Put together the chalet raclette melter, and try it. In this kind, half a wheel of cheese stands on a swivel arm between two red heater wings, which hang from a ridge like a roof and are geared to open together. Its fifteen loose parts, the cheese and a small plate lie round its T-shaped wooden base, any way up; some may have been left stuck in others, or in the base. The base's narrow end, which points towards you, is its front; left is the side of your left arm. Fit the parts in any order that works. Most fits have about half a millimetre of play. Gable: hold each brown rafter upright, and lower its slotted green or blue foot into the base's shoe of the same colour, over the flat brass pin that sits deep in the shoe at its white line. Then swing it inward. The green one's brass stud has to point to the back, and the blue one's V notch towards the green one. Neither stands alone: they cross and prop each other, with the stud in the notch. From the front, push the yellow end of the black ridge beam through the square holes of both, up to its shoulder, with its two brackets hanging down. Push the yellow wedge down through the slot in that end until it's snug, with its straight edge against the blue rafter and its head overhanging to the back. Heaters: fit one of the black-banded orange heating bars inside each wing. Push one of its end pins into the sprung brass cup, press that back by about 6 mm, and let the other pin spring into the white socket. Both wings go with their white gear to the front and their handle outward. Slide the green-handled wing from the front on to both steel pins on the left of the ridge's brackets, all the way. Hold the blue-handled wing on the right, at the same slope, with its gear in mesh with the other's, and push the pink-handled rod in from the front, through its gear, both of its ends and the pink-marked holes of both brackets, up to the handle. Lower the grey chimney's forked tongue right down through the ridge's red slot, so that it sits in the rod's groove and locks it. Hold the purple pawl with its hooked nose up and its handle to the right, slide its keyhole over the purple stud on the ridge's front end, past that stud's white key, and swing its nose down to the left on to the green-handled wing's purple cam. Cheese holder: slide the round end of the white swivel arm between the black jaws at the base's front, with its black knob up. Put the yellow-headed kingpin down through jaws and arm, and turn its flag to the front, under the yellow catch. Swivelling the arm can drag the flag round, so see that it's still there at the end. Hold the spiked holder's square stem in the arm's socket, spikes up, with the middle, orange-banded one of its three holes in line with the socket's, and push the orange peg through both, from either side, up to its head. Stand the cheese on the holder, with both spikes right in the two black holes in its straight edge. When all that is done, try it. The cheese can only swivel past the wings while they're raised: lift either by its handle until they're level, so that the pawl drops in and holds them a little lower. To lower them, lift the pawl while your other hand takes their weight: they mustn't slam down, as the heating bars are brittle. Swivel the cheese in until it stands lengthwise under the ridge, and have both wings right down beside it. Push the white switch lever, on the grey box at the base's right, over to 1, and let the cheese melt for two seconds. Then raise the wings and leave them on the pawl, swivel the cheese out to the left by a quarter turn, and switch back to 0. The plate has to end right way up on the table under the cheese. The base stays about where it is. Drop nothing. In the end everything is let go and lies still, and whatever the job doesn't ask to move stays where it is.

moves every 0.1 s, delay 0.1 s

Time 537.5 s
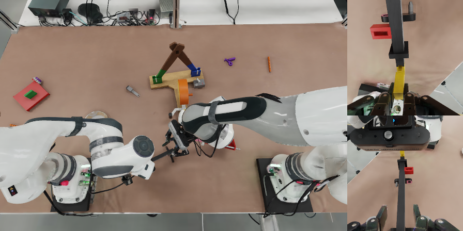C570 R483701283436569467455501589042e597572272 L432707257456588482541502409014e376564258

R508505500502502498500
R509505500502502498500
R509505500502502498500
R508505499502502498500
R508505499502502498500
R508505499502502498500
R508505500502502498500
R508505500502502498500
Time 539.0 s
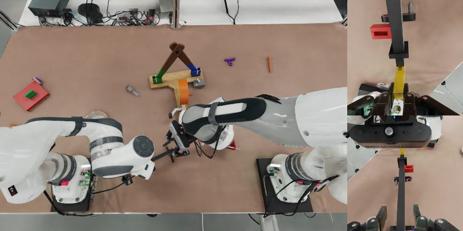C570 R484701283436570468455500589042e597572272 L432707257456588482541502409014e376564258

R505501499
R504500499
R504500499
R503499499
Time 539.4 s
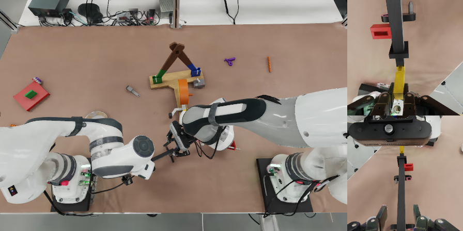C570 R485702283437571469456500590042e597572272 L432707257456588482541502409014e376564258

R503499500
R502498500
R502498500
R494506496
R487514492
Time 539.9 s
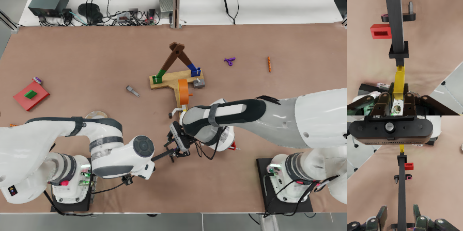C570 R485702283437571469456500590042e597572272 L432707257456588482541502409014e376564258

R487515493
R482520493
R479522495
R478521497
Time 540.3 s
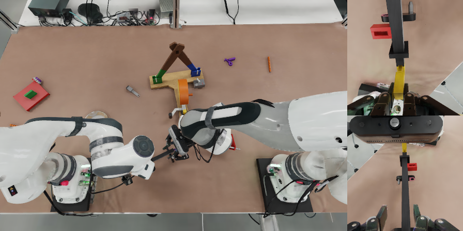C570 R483705279436571469456500590042e594573271 L432707257456588482541502409014e376564258

R480519498
R482516499
R484513500
R485511500
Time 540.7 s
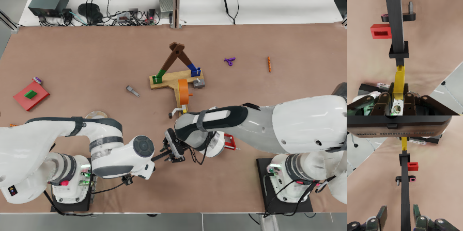C570 R480710278437571469456500590042e588576272 L432707257456588482541502409014e376564258

R487509501
R487509500
R487510500
R487510500
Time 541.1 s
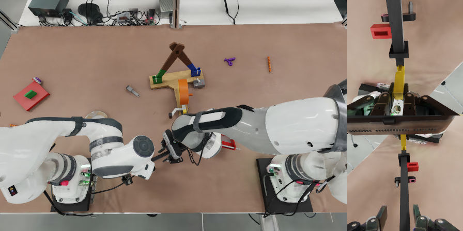C570 R478712277437571469456500590042e586578272 L432707257456588482541502409014e376564258

R489508501
R491507502
R492505503
R493504503
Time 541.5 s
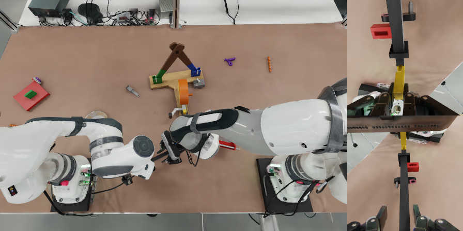C570 R476713276437571469456500590042e584579272 L432707257456588482541502409014e376564258

R494503503
R494503503
R494503503
R494503503
R494503503
R494503502
R496503502
R498502501
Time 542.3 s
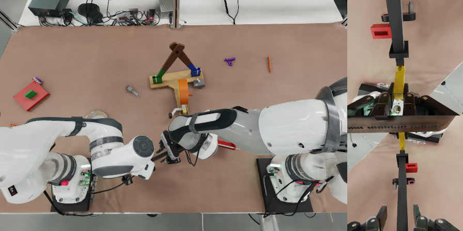C570 R475714277436571469456500590042e584580272 L432707257456588482541502409014e376564258

hold
hold
hold
hold
R500500500500500501460
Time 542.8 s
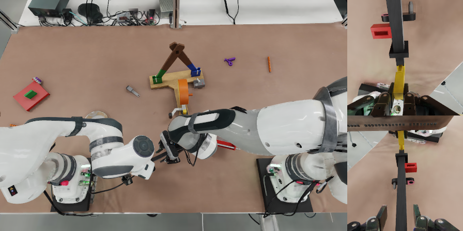C570 R475714277437571469456500590042e583580272 L432707257456588482541502409014e376564258

R500500500500500501460
R500500500500500500460
R500500500499500500473
R500500500499500500484
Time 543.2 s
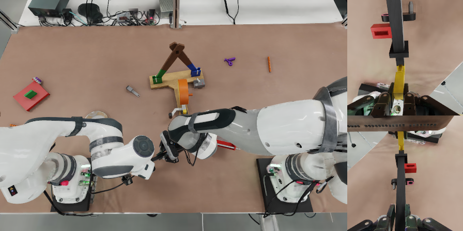C570 R474714277436571470456499590016e583580272 L432707257456588482541502409014e376564258

R500500500499500500484
R500500500499500500484
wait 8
L501499500499500503490
L502497501498500506490
L503495501498500508490
L504494502498499508490
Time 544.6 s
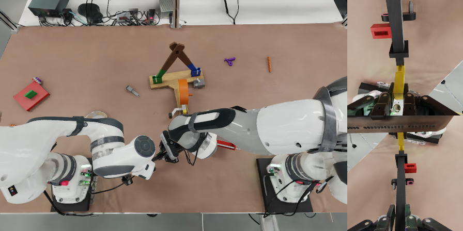C570 R474714277436570469456500590016e583580272 L432706257454587482541502409014e377564259

L503493502498499506490
L502491502499500504490
R501501502 L502490503
R501501502 L501489503
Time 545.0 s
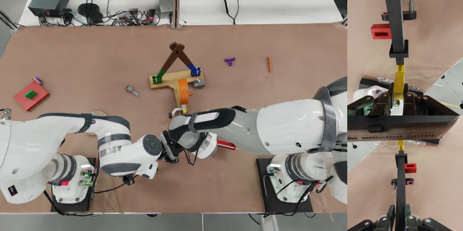C570 R474714277436570469456500590016e583580272 L432705257450584480541503409014e380564261

R501501502 L501488503
R501501502 L501487503
R501501502 L501486503
R501501502 L501484503
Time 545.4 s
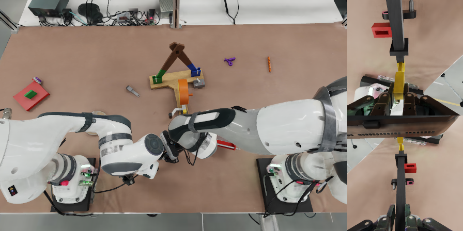C570 R474714277436570469456500590016e583580272 L432703257449583480541503409014e380564261

R501501502 L500484503
R501501502 L500482503
R501501502 L500481503
R501501502 L500481503
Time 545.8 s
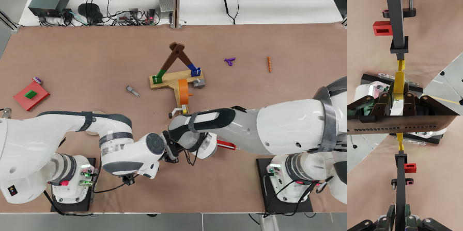C570 R474714276436570468456500590016e583580272 L433702257448583480541503409014e380564261

R501501502 L499481503
R501501502 L499481503
R501501502 L499482502
R501501502 L499482502
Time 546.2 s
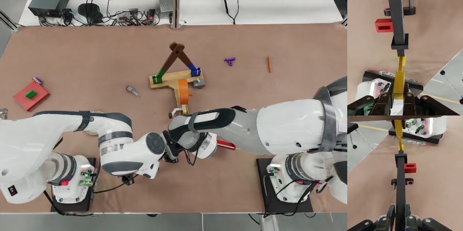C570 R474714277436570469456500590016e583580272 L433699257447583480540504409014e378564260

R501501501 L499482502
L499482502
L499482501
L499481501
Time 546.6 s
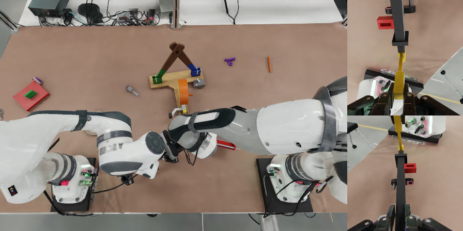C570 R474714277436570469457500590016e583580272 L433696257447583481540504409014e376564259

L499482501
R501500498 L497485501
R500500497 L496489500
R500500496 L495491500
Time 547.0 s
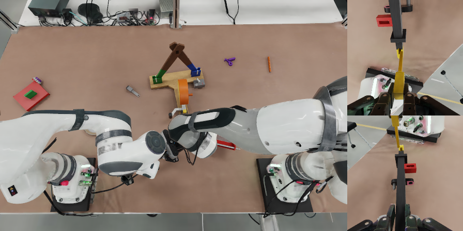C570 R474714278436571470457500590016e583580272 L434693257448583481540505408014e375564258

R500500496 L495492500
R500500496 L495493500
R500500496 L496493500
R500500496 L496493500
R500500496 L496493500
R500500496 L496493500
R500500496 L496493500
R500500496 L496493500
R500500496 L496495500
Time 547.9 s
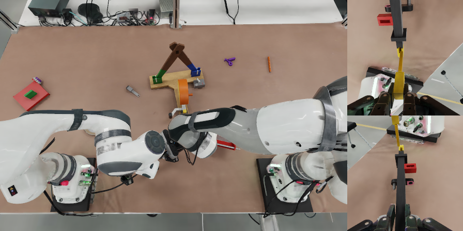C570 R474714278436571470457500590016e583580272 L433692257448583481540505409014e374564258

R500500497 L496498500
R500500497 L496501500
R500500497 L496502500
R500500497 L496502500
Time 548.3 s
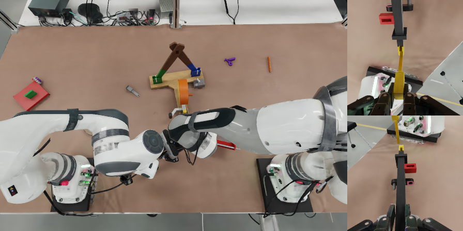C570 R474714278436571470457500590016e583580272 L433691258449584482541505409014e372564256

R500500497 L496502500
R500500497 L496502500
R500500497 L496502500
R500500497 L496502500
R500499498 L497502500
R501499499 L498502500
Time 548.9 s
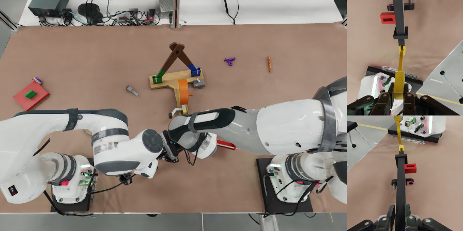C570 R474714277436570469457500590016e583580272 L433691258449584481541504409014e372564256

R501499500
hold
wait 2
L494489501
L487477503500502500490
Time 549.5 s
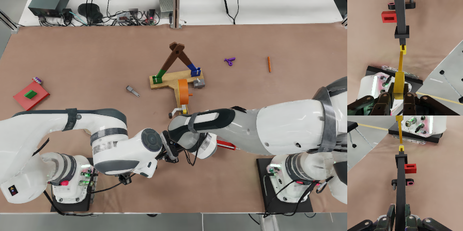C570 R474714277436570469456500590016e583580272 L432691258449584480541503409014e370564256

L483473517500508500490
L483473531501513499490
L486479537502515499490
L486483546503517500490
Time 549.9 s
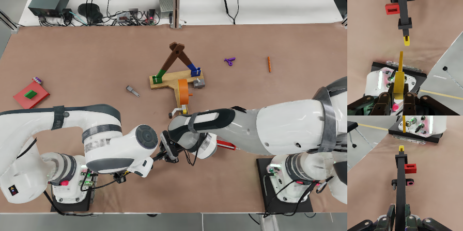C570 R474714277436570469456500590016e583580272 L429684261448584482534501406014e365564253

L487485549503520501490
L489488546503518502490
L489487547503519502490
L489486550503520502490
